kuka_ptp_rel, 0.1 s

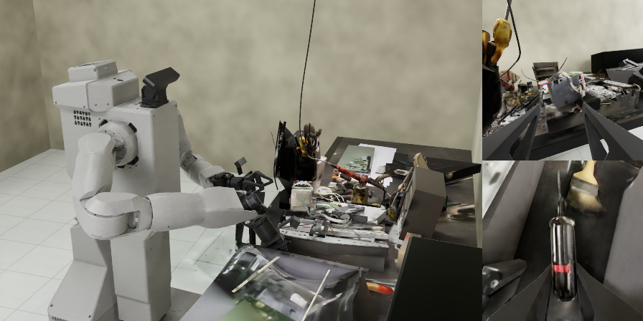R joints -84 -57 93 108 -111 -43 -45, 657 -202 44, 58 6 -81, 33 -93 17, 33. L joints -13 46 -23 -139 21 5 -36, 456 156 127, 96 -18 22, -16 -98 -11, 63. Torso joints -555. Base. Camera 1118 -1645 920, -37 87 -34, 92 39 0

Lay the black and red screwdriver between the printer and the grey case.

R: PTP_REL {A1 -0.02, A2 0.67, A3 0.20, A4 -1.41, A5 1.13, A6 0.00, A7 0.56}
R: GRIP(0.0)
L: GRIP(64.4)
